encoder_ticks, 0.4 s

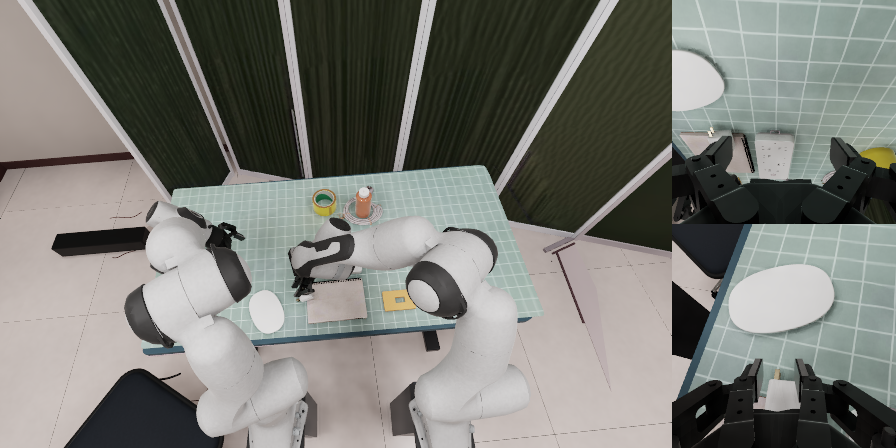R joints 5 26 39 -128 35 151 -140, 358 197 92, -27 47 -84, 95 30 -14, 29. L joints 22 13 7 -125 -37 116 -88, 480 388 156, 4 -57 -82, 100 9 -1, 85. Camera -98 39 1238, 53 2 -85, -1 -100 -3
2109,2344,2488,594,2449,3761,451,29,2293,2199,2131,630,1623,3370,1049,85

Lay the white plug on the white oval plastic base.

2308,2281,2318,586,2204,3773,773,85,2293,2199,2131,630,1623,3370,1049,85
